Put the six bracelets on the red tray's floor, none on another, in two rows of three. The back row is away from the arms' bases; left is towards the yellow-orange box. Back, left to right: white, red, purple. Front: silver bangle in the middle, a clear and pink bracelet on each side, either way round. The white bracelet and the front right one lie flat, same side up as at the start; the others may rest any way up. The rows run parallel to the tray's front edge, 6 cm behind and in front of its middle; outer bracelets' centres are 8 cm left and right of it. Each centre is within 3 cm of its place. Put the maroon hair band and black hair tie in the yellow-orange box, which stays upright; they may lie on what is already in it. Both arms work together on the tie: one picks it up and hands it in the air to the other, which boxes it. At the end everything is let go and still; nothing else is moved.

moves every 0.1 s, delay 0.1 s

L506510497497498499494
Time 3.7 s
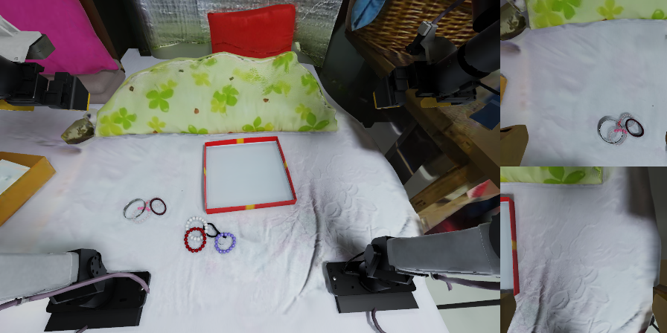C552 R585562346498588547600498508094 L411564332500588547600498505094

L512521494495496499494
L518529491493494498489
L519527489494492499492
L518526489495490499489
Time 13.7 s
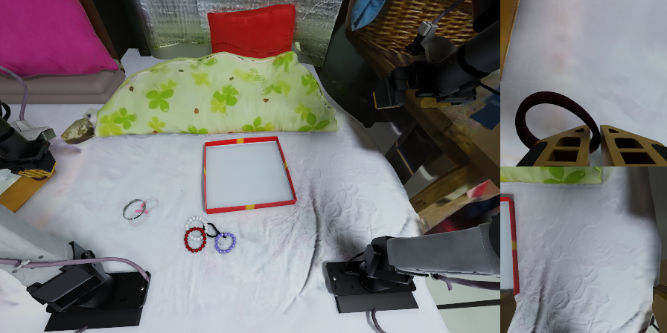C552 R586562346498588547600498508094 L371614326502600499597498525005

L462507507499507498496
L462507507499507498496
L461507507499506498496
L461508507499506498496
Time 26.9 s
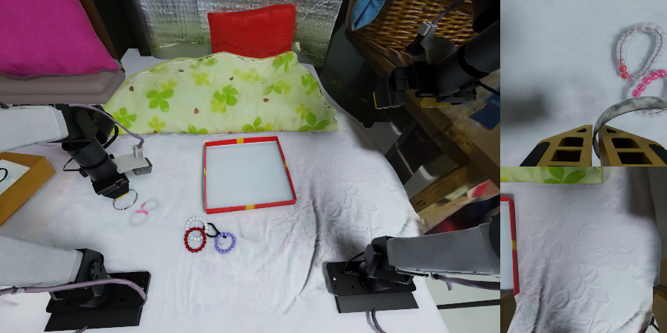C552 R586562346498588547600498508094 L418624319501600496566497425002

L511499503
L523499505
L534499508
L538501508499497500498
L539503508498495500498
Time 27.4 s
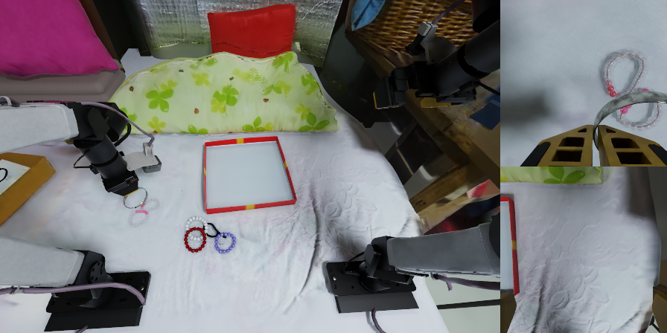C552 R586562346498588547600498508094 L426623321501600498562498422001

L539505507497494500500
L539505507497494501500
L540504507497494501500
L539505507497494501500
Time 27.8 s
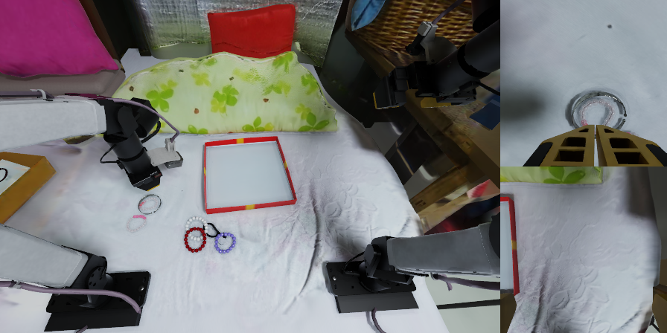C552 R586562346498588547600498508094 L440622325501600498562498422000

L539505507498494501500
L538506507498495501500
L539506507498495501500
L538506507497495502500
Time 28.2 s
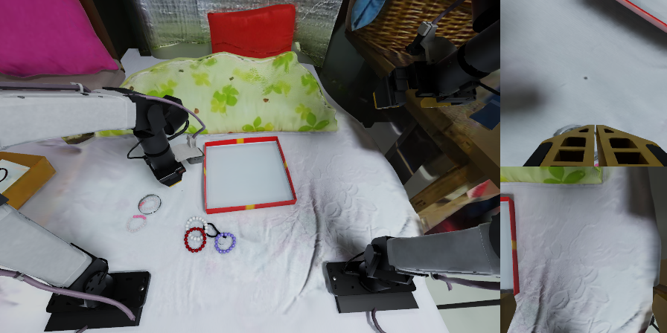C552 R586562346498588547600498508094 L453622328501600499563498422000

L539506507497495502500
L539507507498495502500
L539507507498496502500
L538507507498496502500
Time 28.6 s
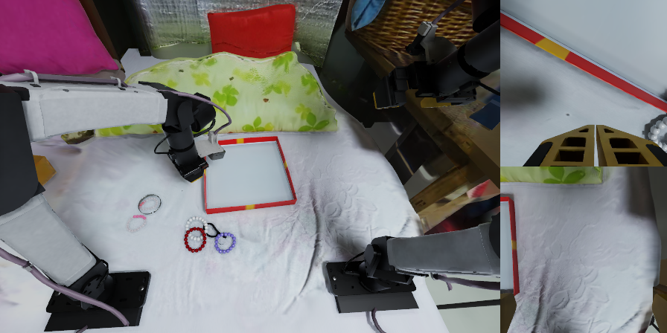C552 R586562346498588547600498508094 L467621331501600498564498423000

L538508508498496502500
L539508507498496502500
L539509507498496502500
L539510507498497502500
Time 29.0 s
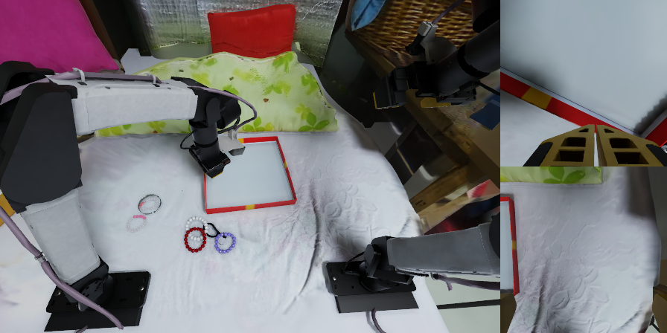C552 R586562346498588547600498508094 L481620335502600498565498424000

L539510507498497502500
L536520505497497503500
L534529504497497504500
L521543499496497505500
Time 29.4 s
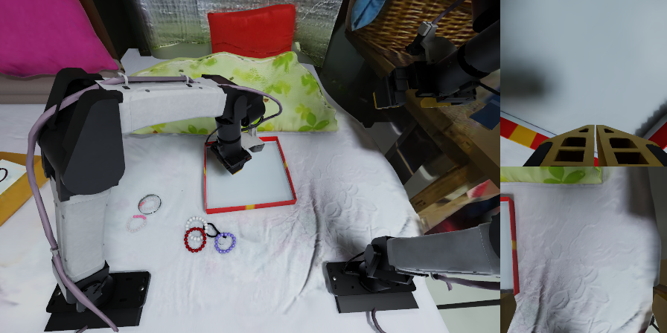C552 R586562346498588547600498508094 L494621338502600498565497424000

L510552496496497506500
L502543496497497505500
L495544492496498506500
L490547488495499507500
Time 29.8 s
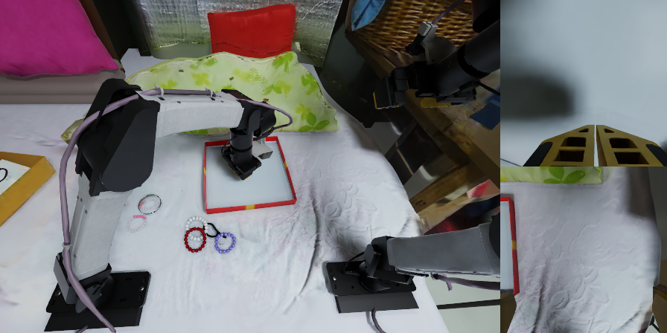C552 R586562346498588547600498508094 L499630339501600497566497425000

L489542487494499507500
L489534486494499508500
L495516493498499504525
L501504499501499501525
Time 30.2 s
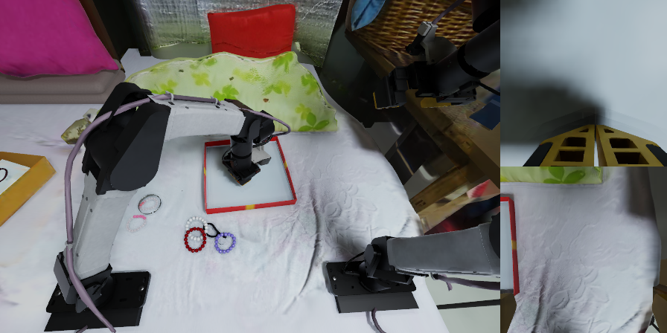C552 R586562346498588547600498508094 L499636338500600495567497426004

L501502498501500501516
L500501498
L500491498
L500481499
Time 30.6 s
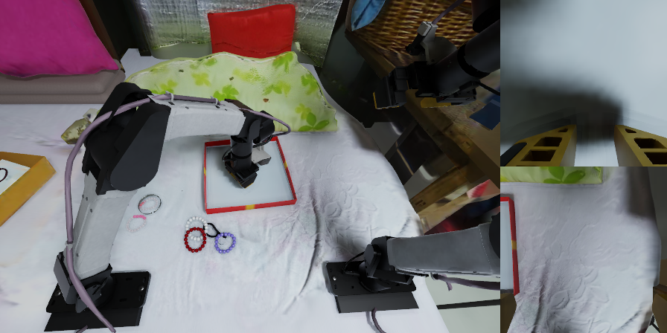C552 R586562346498588547600498508094 L499636338500600495567497426024

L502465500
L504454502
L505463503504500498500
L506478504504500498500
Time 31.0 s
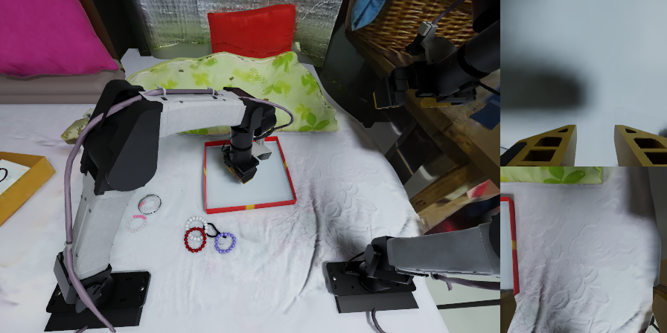C552 R586562346498588547600498508094 L498626338498600494567497426024

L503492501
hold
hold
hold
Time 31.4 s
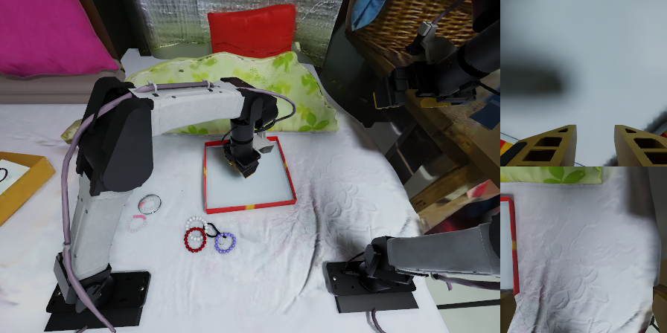C552 R586562346498588547600498508094 L499623339500600495567497426024

L489501496501494501505
L477502493501487500505
L462503488500481501507
L455503486499477501505
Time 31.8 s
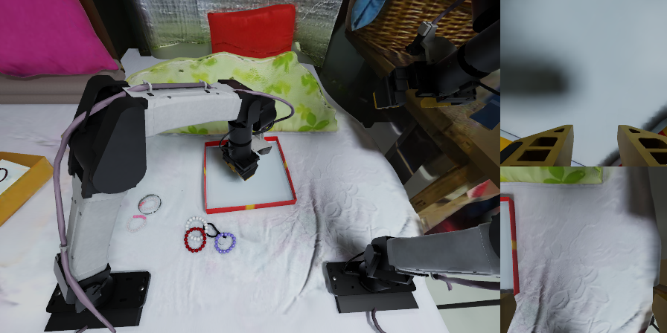C552 R586562346498588547600498508094 L497623336500600496571497429030

L450504489499474501508
L450506488499473502506
L451507487498474502508
L451508486498474502506
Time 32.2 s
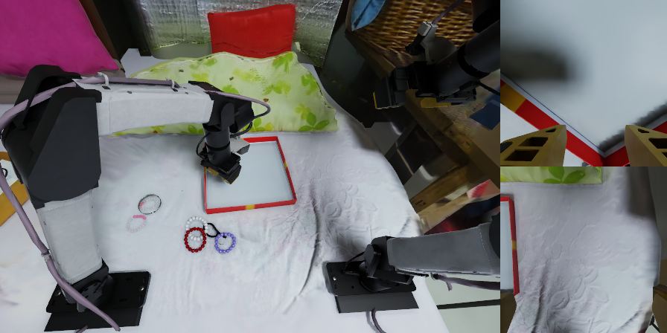C552 R586562346498588547600498508094 L484622332501600497585497448040

L451508487499474502508
L451509486499473501506
L452508485499474501508
L451509484498474502506
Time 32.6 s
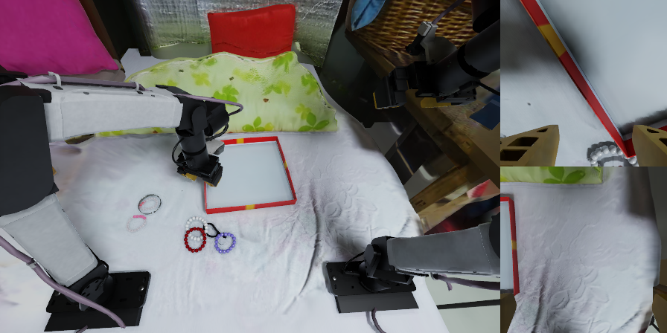C552 R586562346498588547600498508094 L471622328502600498596497471050

L452509484498474502508
L452510484498474502506
L452510484498474501508
L452510483498474501506
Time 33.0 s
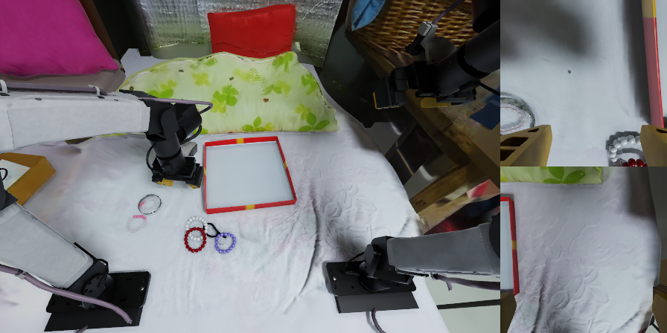C552 R586562346498588547600498508094 L458622325503600498600497496061

L456511483498476501508
L462511484497480501506
L468511485497483501500
L478510488497488501500
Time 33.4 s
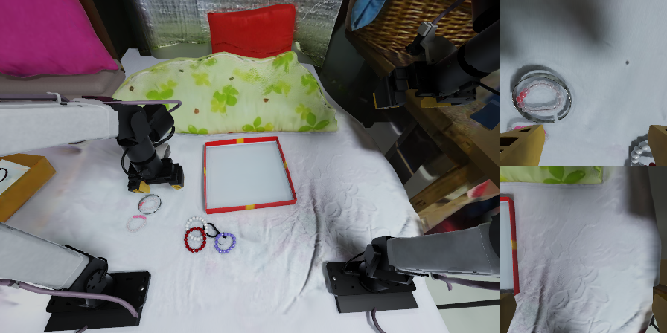C552 R586562346498588547600498508094 L446623322503600499598497520070

L481510488497490501505
L482510488497491501505
L481510488497491501500
L483510489497492501500
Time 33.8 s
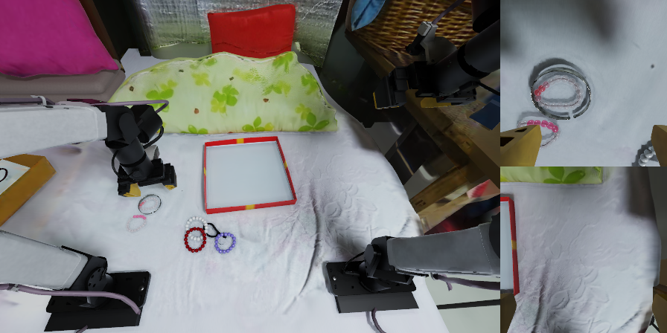C552 R586562346498588547600498508094 L441623321503600499596497529075

L484510489497493501500
L485510488497493501500
L485510488497493501500
L486509489497493501500
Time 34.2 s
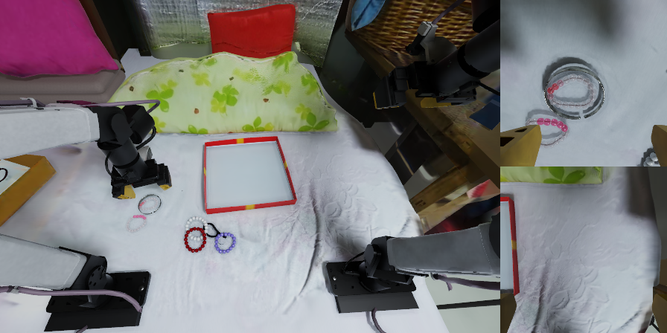C552 R586562346498588547600498508094 L438623320503600500594497534075

L489509490497495501500
L492510490497496501500
L493510490497497501500
L493510490497497501500
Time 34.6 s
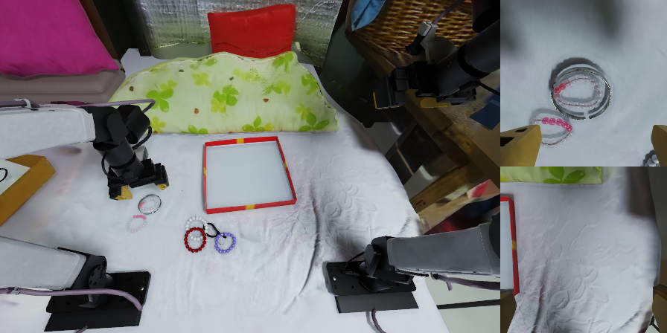C552 R586562346498588547600498508094 L437623320503600500593497537075

L493509491497498501500
L493509491497498501500
L495507493498498501500
L497505496
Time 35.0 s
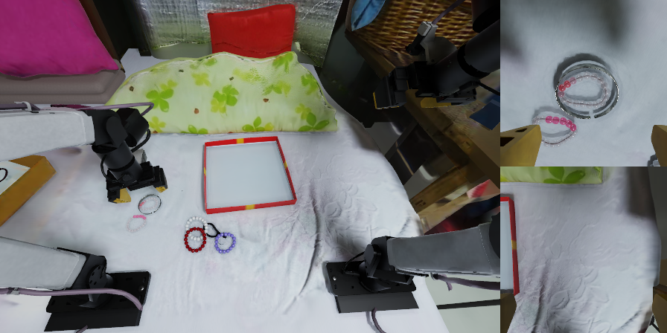C552 R586562346498588547600498508094 L436625318503600498592498539075

L498502498
hold
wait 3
L498513500
L497525500500499500500
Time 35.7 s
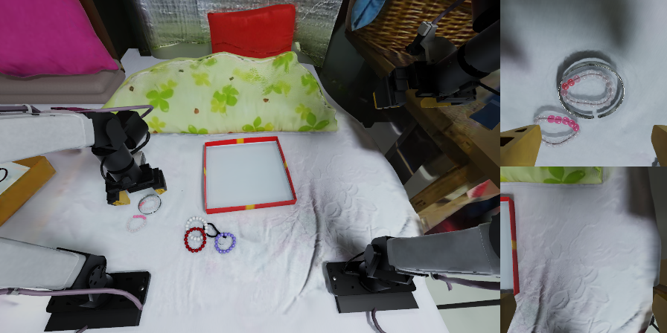C552 R586562346498588547600498508094 L435626318503600498592498540075

L497531498
L498532495496499501500
L499528494494500501500
L499523493494500501500
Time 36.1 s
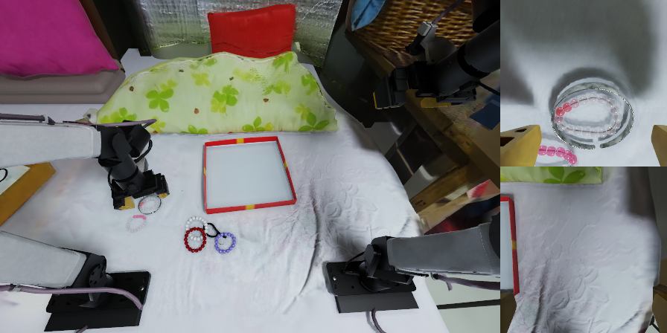C552 R586562346498588547600498508094 L435634318503600501591497541075

L500517493494500501500
L500512494495500501500
L500508496496500500500
L500507496496500500500
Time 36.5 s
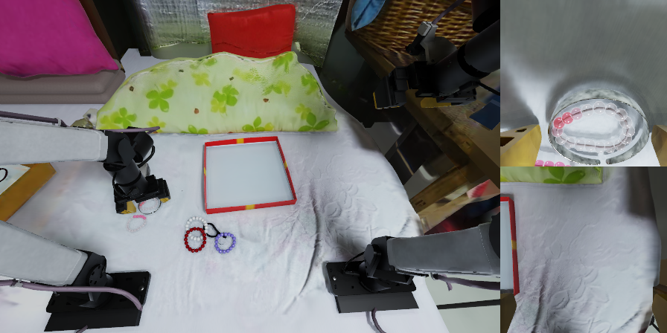C552 R586562346498588547600498508094 L434638317503600498591499541075

L500508496496500500460
L500508496496501501460
L499508495496501501460
L499508495496501501460
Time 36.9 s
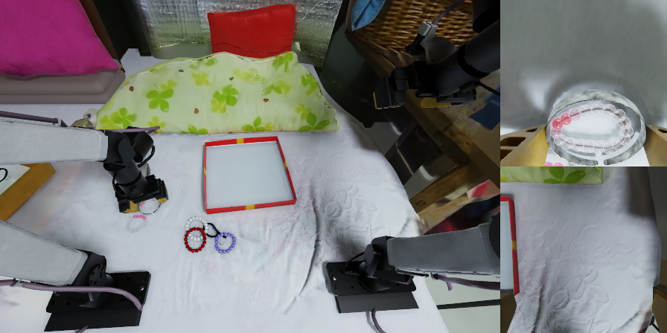C552 R586562346498588547600498508094 L435638317503600498591498541062

L499508495496501501460
L499508495496501501490
L500498501499501501490
L501488508502501500490
L501478506
L501467507
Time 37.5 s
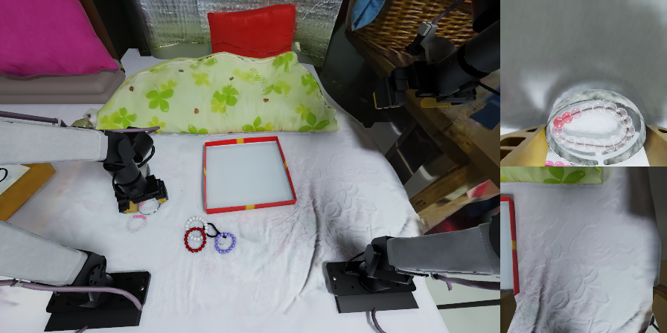C552 R586562346498588547600498508094 L434637316503600497591499541062

L502460510503501500490
L502459510
L502471510503501500490
L502482511504501500490
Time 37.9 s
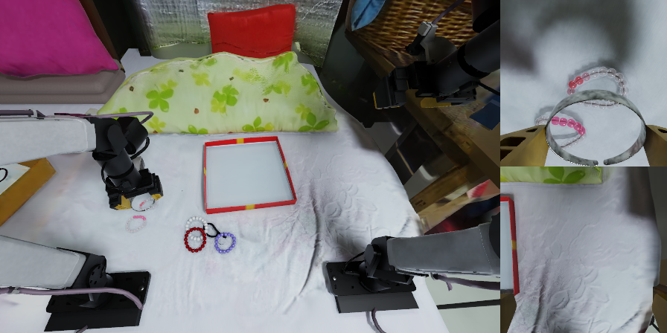C552 R586562346498588547600498508094 L434627315502600495591500541062

L502490510503501500490
L502492509
L502492509
L502492509
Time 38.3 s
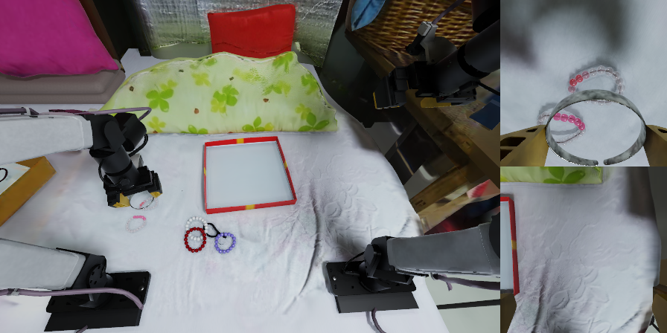C552 R586562346498588547600498508094 L434626316502600496591500541062

L502493508
L502496504
L501499502
hold
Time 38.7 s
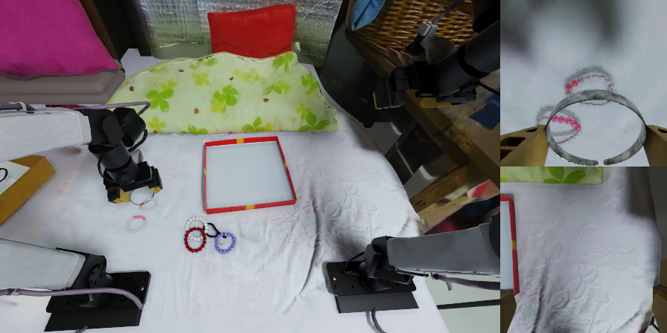C552 R586562346498588547600498508094 L434624318502600498591499541062

hold
L512500503500505500490
L523500505500509500490
L534500507499513500490
L538501507498514500490
